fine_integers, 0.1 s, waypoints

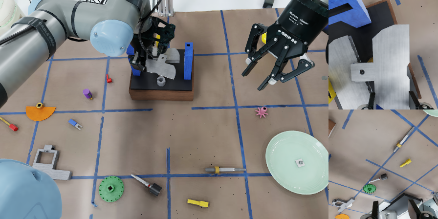R 455 -202 351, -35 42 -84, -80 -60 2, 43. L 645 58 158, 0 -1 -100, -93 36 0, 48. Camera 177 -28 802, 42 4 -91, -1 -100 -5
45474,-20181,35072,-25070,12573,7651,4263,64539,5845,15799,17752,-25872,89,4800

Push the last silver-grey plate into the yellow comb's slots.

45468,-20151,35008,-25000,12578,7725,4291,65138,5640,15799,19070,-24920,92,3663
